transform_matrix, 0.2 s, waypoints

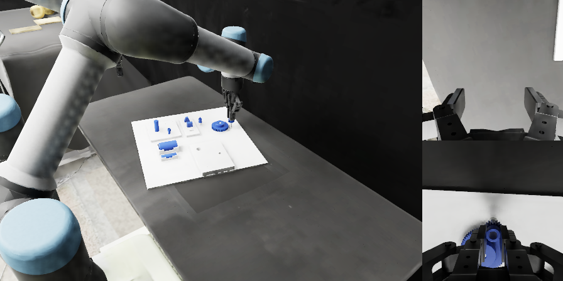R 679 72 64, 0 -1 -100, -27 -96 1, 14. L 430 446 169, 1 0 -100, -31 -95 0, 60. Camera 19 -702 660, 49 66 -57, 81 -59 0
right matrix: 0.963 -0.269 -0.004 0.679 -0.269 -0.963 -0.007 0.072 -0.002 0.008 -1.000 0.064; gripper: 0.014
left matrix: 0.949 -0.314 0.009 0.430 -0.314 -0.949 -0.003 0.446 0.009 0.000 -1.000 0.169; gripper: 0.060

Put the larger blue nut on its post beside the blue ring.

right matrix: 0.963 -0.269 0.001 0.677 -0.269 -0.963 0.001 0.072 0.001 -0.001 -1.000 0.061; gripper: 0.000
left matrix: 0.949 -0.314 0.009 0.430 -0.314 -0.949 -0.004 0.447 0.010 0.001 -1.000 0.169
